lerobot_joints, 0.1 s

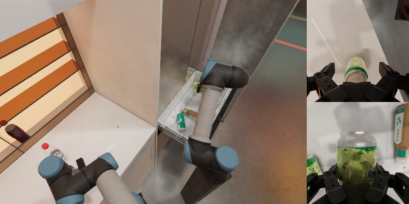R joints -221 -36 78 -125 -84 111, 634 -595 161, -3 16 -99, -46 87 16, 62. L joints -164 -124 142 -108 -90 99, 191 441 416, 0 0 -100, -99 -11 0, 85. Camera -126 198 1313, 55 -25 -79, -41 -91 0
{"right_j1.pos": -221.3, "right_j2.pos": -35.7, "right_j3.pos": 77.8, "right_j4.pos": -124.7, "right_j5.pos": -84.0, "right_j6.pos": 110.6, "right_grip.pos": 73, "left_j1.pos": -164.4, "left_j2.pos": -124.0, "left_j3.pos": 141.9, "left_j4.pos": -107.8, "left_j5.pos": -90.1, "left_j6.pos": 98.9, "left_grip.pos": 100}

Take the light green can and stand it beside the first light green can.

{"right_j1.pos": -222.6, "right_j2.pos": -44.5, "right_j3.pos": 83.1, "right_j4.pos": -117.7, "right_j5.pos": -80.4, "right_j6.pos": 119.7, "right_grip.pos": 26, "left_j1.pos": -179.8, "left_j2.pos": -133.7, "left_j3.pos": 138.8, "left_j4.pos": -95.2, "left_j5.pos": -90.0, "left_j6.pos": 83.6, "left_grip.pos": 99}
